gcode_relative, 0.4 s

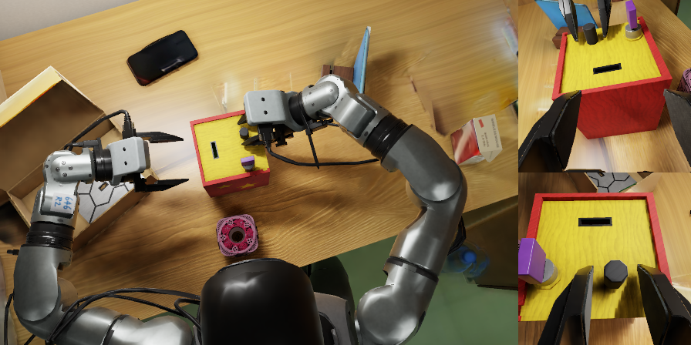R 320 -2 143, -3 80 -60, 100 4 0, 29. L 289 112 153, 2 -92 -40, -99 3 -12, 59. Camera 97 10 942, 19 -3 -98, -15 -99 0

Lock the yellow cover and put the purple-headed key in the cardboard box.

T1 G91 G1 X2.4 Y-1.1 Z-0.1 A-0.2 B-0.4 C-1.0 S29.7
T2 G91 G1 X-3.2 Y-10.8 Z16.1 A7.5 B-5.8 C-5.7 S54.7
